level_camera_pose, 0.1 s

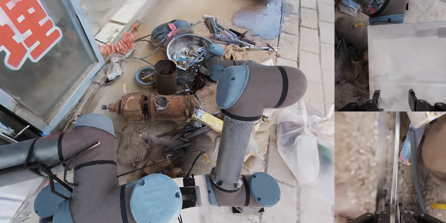R 142 899 682, -31 94 -14, -85 -34 -40, 14. L -24 600 57, -2 99 10, 7 10 -99, 48. Camera 924, -1 85 52, 100 2 0
R536725420469594486415466460014 L494650264498599510507510401048

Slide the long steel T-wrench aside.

R535721419467594491417466456000 L489650291498599510508510401048
